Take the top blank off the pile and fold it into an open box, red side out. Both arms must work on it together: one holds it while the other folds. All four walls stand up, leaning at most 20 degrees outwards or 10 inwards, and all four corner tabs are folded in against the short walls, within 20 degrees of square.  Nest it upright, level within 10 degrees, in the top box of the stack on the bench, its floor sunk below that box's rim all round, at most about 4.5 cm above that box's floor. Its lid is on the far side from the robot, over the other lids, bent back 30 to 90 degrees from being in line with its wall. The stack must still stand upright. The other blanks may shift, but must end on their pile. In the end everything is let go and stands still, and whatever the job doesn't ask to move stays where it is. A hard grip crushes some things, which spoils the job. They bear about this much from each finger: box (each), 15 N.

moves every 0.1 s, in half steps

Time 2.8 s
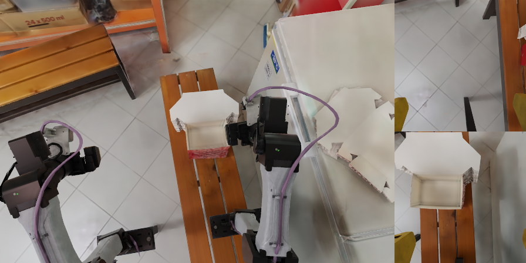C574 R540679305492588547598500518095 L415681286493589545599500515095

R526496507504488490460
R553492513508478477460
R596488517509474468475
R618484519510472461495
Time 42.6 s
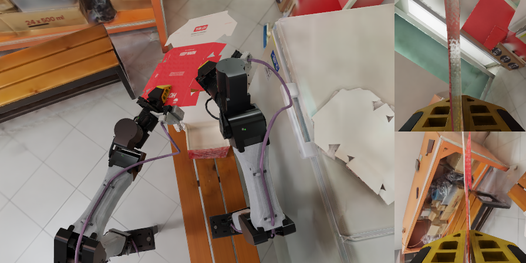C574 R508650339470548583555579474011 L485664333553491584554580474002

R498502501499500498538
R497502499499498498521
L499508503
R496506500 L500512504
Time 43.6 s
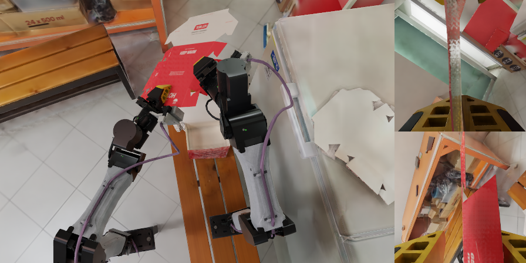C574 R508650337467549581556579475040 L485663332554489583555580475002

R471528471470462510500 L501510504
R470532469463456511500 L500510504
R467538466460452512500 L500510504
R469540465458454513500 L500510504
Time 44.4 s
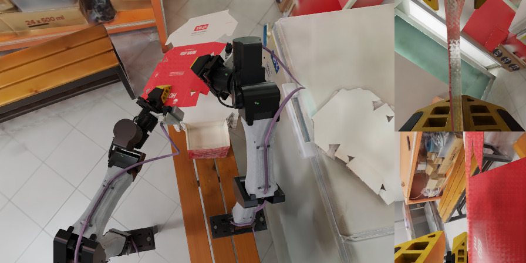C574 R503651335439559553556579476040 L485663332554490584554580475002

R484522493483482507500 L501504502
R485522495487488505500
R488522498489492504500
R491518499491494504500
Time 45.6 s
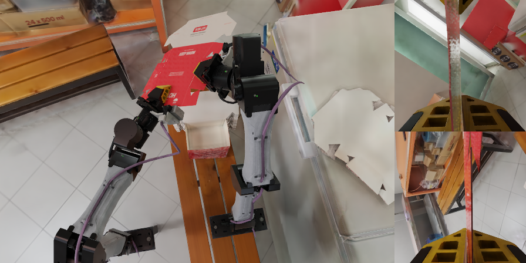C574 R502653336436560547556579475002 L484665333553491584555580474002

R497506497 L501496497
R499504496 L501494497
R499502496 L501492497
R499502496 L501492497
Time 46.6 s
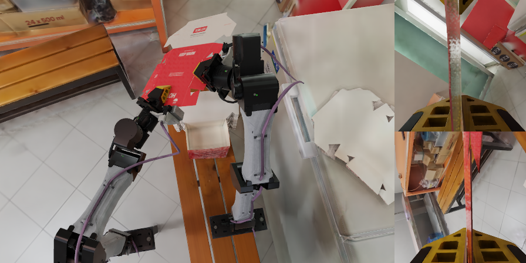C574 R502654336435561546555579474002 L484665333553492584554580474002

L502492499
L501492497
L501492497
R500498496 L503490497
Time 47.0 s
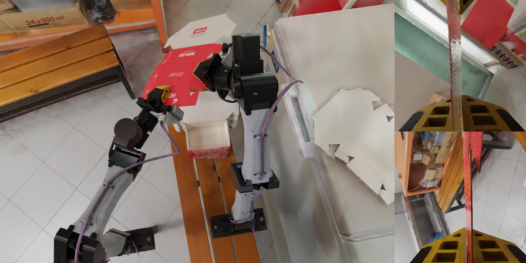C574 R501654336435561545555579473002 L484666333553492584554580473002

R500496496 L503488497
R500496496 L503488497
R500496496 L503488497
R499496498 L503488497
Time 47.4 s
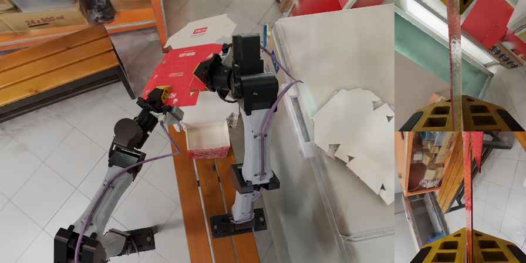C574 R502654336435561545555579473002 L484666333553492584554580473002

R499496498502500499538 L502490499
R499496498502500499538 L501490497
R501494504504500500521
R505494507 L493506505
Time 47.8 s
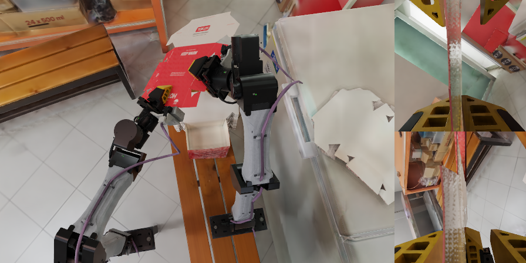C574 R501655335434562544555579472039 L485664332555489583554580475002

R503494507 L495504504
R503492507 L495504504
R503492507 L495504504
R502494506 L495506504
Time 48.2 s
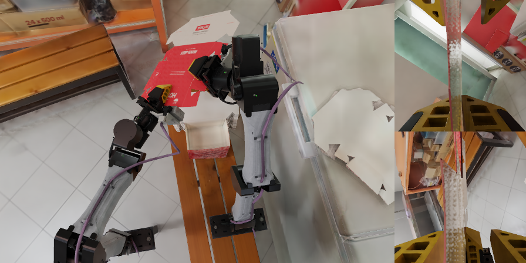C574 R501654335434560545555579474039 L485663332554488583555580476002

R503500507 L500508500498502501500
R503502507 L504508499498504501500
R504500505 L506506498502508499500
R502500506 L508506499502510499500
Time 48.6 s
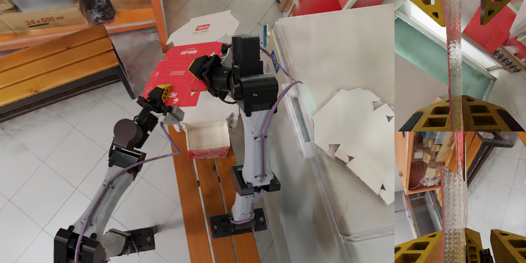C574 R501654335434560545555579474039 L485663332555488583555580475002

L508508499502510499500
L510510498502508499500
R503502501499500498466 L509510501501508497500
R503502501499500498466 L507512501499506498500
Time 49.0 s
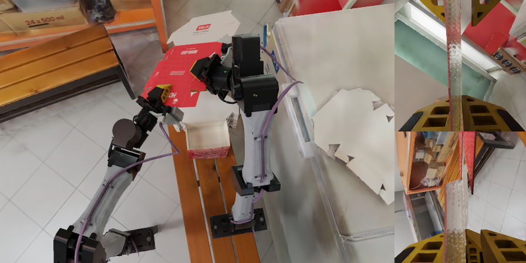C574 R501653335434559546555580476012 L485662332556488582554580475002

R500504500497500499484 L507514501
R501516502493502499500 L506516504
R501518502493502499500 L504518505
R501516502493502499500 L503516503
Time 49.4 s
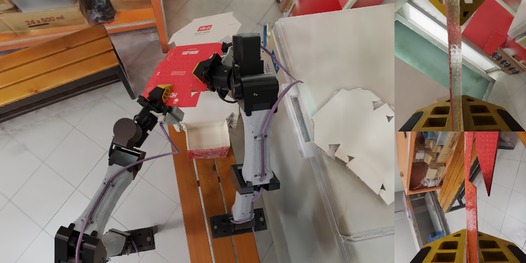C574 R501654336434560545555579474002 L485664333557489582554580474002

R501504497 L504506499
R501490493 L501494493
R500494494 L500496496
hold
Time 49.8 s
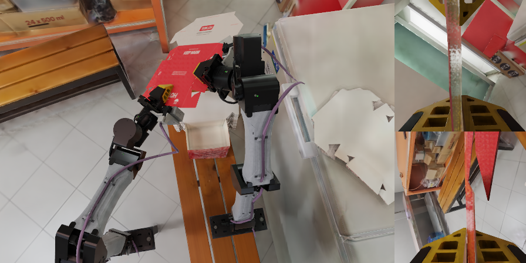C574 R502653335435560546555579475002 L486663332558487580554580474002

R498506501 L497506499
R498504501 L497504499
hold
hold
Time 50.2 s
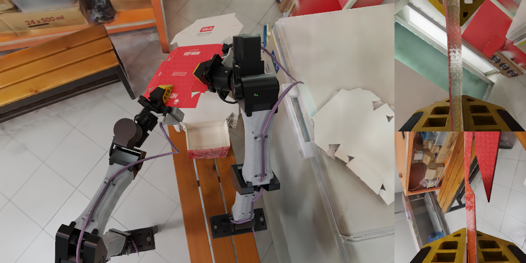C574 R502654335435561545555579473002 L486664332558487580554580473002

L497502499499498503540
L497502499501498502540
L498502501499498503525
L499506503
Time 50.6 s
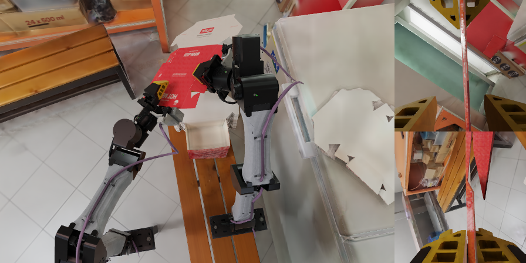C574 R501654335435561545555579473002 L486663332558487580555580474042

R501498504 L501508502
R501498504 L501508502
L501506502
L501506502
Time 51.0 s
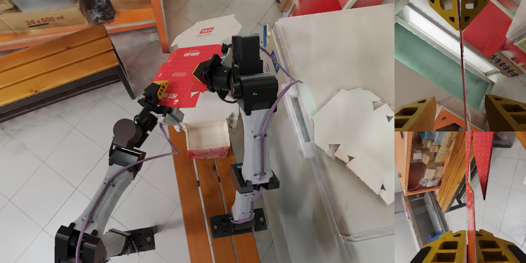C574 R501655336435561545555579473002 L486664332558488580554580473044

R502494499
R501494497
L497500497
L494500491501500497500
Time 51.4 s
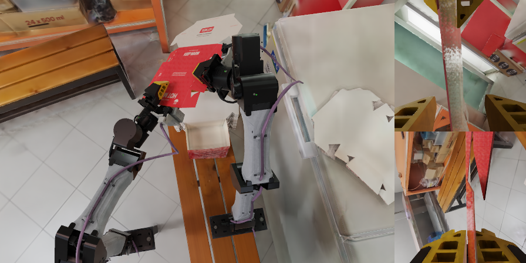C574 R501654336435561545555579473002 L486664332558488580553580473044

L483502474501502497500
L473504461
L462502442501504497500
L451498431
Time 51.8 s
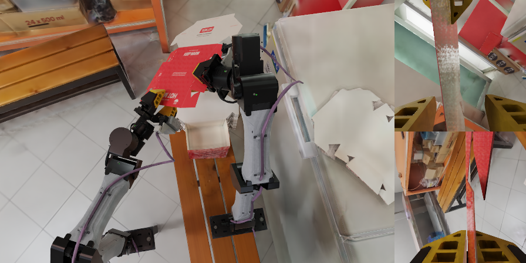C574 R501654336435561545555579473002 L482666325558490581553580472044

R501496502503498501500 L449506428498506494500
R500494504504498500500 L452514429490510491500
R494488513510496504500 L455510453470514480500
R492486523515494505500 L456506477453518469500
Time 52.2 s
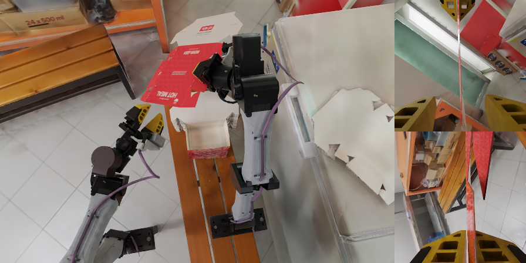C574 R501653336434560546555580475002 L473666315559490580556577469044

R488482539523492508500 L457488506445518460463
R483468548531488513500 L460470525443518454463
R479450549541484516500 L465460540441516450481
R477434550551480518500 L469472551436516448500
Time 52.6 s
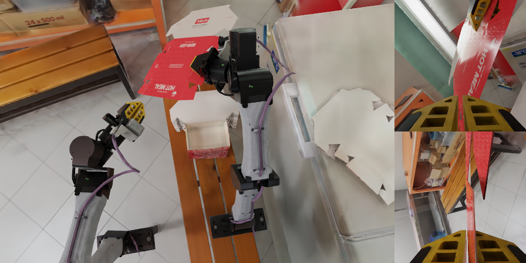C574 R499655344431554547553583482002 L464658318560495579568555452004

R480436547552480518500 L469490558431516446500
R484444545550480517500 L465498557428516445500
R488444539552480516500 L462496554429514442500
R488440535554478515500 L457492550429512442500
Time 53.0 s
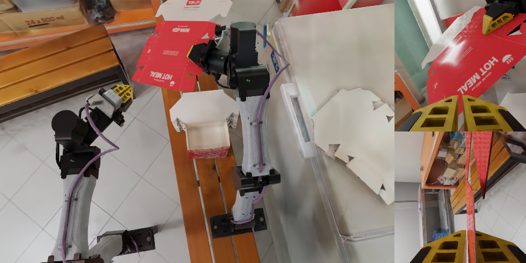C574 R496654352424542550548588499002 L457654328563503578576520438004

R492442527553478513500 L456490546431512442500
R492440523555478512500 L453492543431512442500
R493446516554478511500 L452496537433510441500
R495450509552478511500 L453502532434508443500
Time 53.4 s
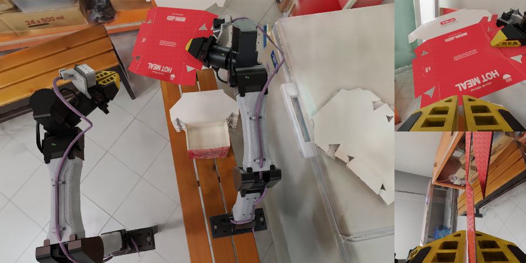C574 R495654358419531550543589515002 L450651335565507575575487436004

R496450501553478509500 L465510521436506442500
R499450496553480509500 L475514512438506443500
R499450492554480506500 L483522505436506442500
R499450487552480507500 L483520505436506444500
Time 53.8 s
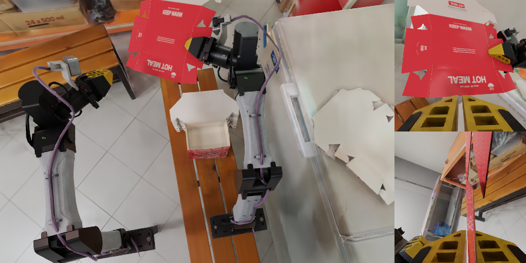C574 R494654361414519547538586534002 L444652337568511572565446446004

R502454484553480504500 L481520506438504443500
R503460480553480504500 L480520504438504443500
R505464474553480502500 L480520504436504444500
R505466470553480502500 L478516505436502444500
